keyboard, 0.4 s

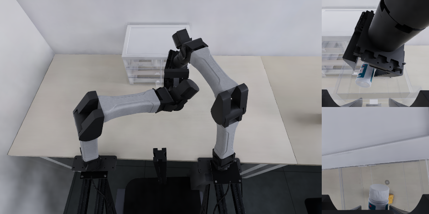R 29 684 551, -31 87 39, 92 38 -12, 51. L 50 679 477, 4 40 91, 100 -1 -4, 48. Camera 876, -2 87 48, 100 2 0

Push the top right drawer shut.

R> r22 s7 k1 L> s1 x1
